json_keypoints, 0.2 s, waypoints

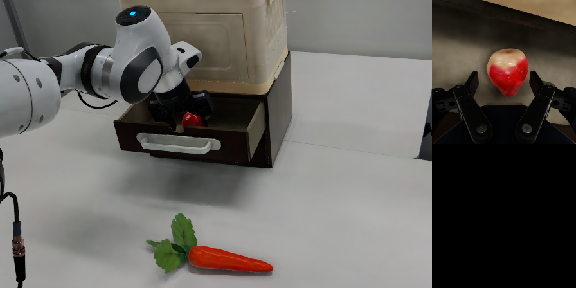R 841 28 152, 37 4 -93, 40 -91 12, 78. Camera 59 -615 751, 67 50 -55, 52 -84 -12
{"arm": {"points": [796.2, 23.1, 263.3, 821.4, 72.9, 146.2, 860.3, -16.6, 157.7]}}

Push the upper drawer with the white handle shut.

{"arm": {"points": [796.5, 21.8, 264.1, 821.7, 71.6, 147.2, 860.7, -17.3, 158.5]}}
